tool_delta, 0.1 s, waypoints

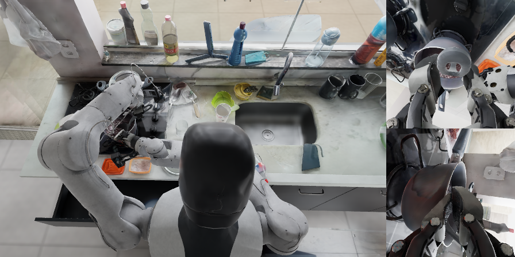R -355 953 514, -84 29 46, -22 -95 21, 0. L -244 866 582, -7 97 23, 36 24 -90, 28. Camera 1103, -1 87 50, 100 1 0

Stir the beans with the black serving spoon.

R497493500502499500500 L520486499500503501485
